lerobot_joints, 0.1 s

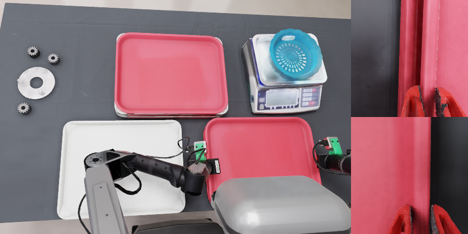R joints 5 84 -47 -40 -51 56, 255 -478 78, 28 -1 -96, -3 -100 0, 11. L joints -1 163 -44 65 89 -112, 267 -41 73, 31 -44 -84, -1 -89 46, 9. Camera 183 206 1010, 27 -14 -95, -7 -99 13
{"right_j1.pos": 4.8, "right_j2.pos": 84.3, "right_j3.pos": -46.6, "right_j4.pos": -40.3, "right_j5.pos": -50.7, "right_j6.pos": 55.6, "right_grip.pos": 11, "left_j1.pos": -1.0, "left_j2.pos": 162.6, "left_j3.pos": -44.3, "left_j4.pos": 65.1, "left_j5.pos": 89.1, "left_j6.pos": -111.7, "left_grip.pos": 9}

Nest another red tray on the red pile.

{"right_j1.pos": 2.9, "right_j2.pos": 84.7, "right_j3.pos": -47.7, "right_j4.pos": -41.7, "right_j5.pos": -49.6, "right_j6.pos": 56.1, "right_grip.pos": 0, "left_j1.pos": 0.6, "left_j2.pos": 163.0, "left_j3.pos": -45.2, "left_j4.pos": 66.2, "left_j5.pos": 88.8, "left_j6.pos": -110.9, "left_grip.pos": 0}
